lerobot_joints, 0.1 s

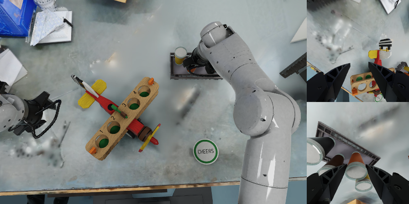R joints 19 -79 -71 -51 -50 -43 -23, 620 -182 119, 23 12 -97, -45 89 0, 52. L joints 95 45 -82 -112 157 23 43, 380 339 237, 24 -11 -96, 74 -62 26, 59. Camera 120 6 1026, 34 -2 -94, -5 -100 0
{"right_j1.pos": 18.7, "right_j2.pos": -78.8, "right_j3.pos": -71.4, "right_j4.pos": -50.7, "right_j5.pos": -50.3, "right_j6.pos": -43.2, "right_j7.pos": -22.8, "right_grip.pos": 58, "left_j1.pos": 95.0, "left_j2.pos": 45.2, "left_j3.pos": -81.5, "left_j4.pos": -112.3, "left_j5.pos": 156.9, "left_j6.pos": 23.2, "left_j7.pos": 43.3, "left_grip.pos": 65}

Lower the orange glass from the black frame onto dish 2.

{"right_j1.pos": 19.3, "right_j2.pos": -78.7, "right_j3.pos": -71.4, "right_j4.pos": -51.0, "right_j5.pos": -50.4, "right_j6.pos": -43.5, "right_j7.pos": -23.0, "right_grip.pos": 12, "left_j1.pos": 95.0, "left_j2.pos": 45.2, "left_j3.pos": -81.5, "left_j4.pos": -112.3, "left_j5.pos": 156.9, "left_j6.pos": 23.3, "left_j7.pos": 43.3, "left_grip.pos": 66}
